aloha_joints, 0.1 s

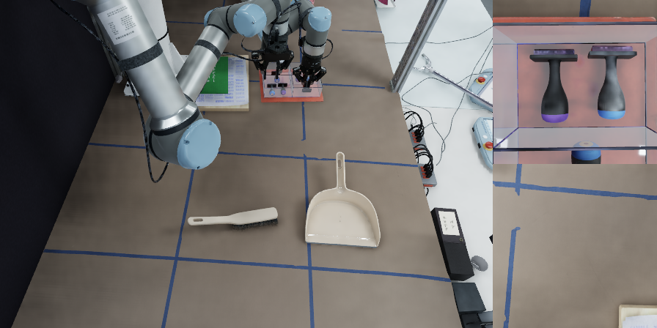R joints 43 -57 114 -111 118 141, 455 -216 216, 0 -1 -100, -100 -9 0, 38. L joints -37 -167 -32 -110 -115 -158, 611 -60 37, 0 0 -100, 100 9 0, 14. Camera 417 -1132 1000, -3 57 -82, 100 6 1
[-0.643, -2.918, -0.567, -1.926, -2.003, -2.758, 0.17, 0.757, -1.003, 1.988, -1.937, 2.060, 2.459, 0.43]

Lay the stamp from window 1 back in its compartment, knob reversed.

[-0.635, -2.939, -0.501, -1.974, -1.997, -2.765, 0.32, 0.757, -1.003, 1.988, -1.937, 2.060, 2.459, 0.43]
